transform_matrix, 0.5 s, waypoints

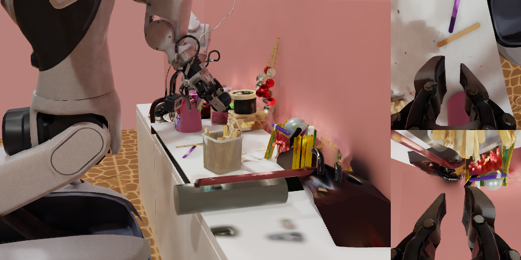R 379 -193 180, 55 -33 -77, 50 86 -1, 20. L 359 74 113, -11 -39 -91, -96 29 -1, 16. Camera 49 -1295 466, 22 93 -29, 97 -23 0
right matrix: -0.665 0.505 0.551 0.379 0.382 0.863 -0.329 -0.193 -0.642 -0.008 -0.767 0.180; gripper: 0.020
left matrix: -0.268 -0.957 -0.114 0.359 -0.872 0.291 -0.394 0.074 0.410 -0.006 -0.912 0.113; gripper: 0.016

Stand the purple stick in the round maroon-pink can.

right matrix: -0.827 0.509 0.238 0.360 0.490 0.861 -0.138 -0.264 -0.275 0.002 -0.961 0.220; gripper: 0.021
left matrix: -0.492 -0.859 -0.144 0.350 -0.825 0.513 -0.237 0.022 0.277 0.003 -0.961 0.041; gripper: 0.015
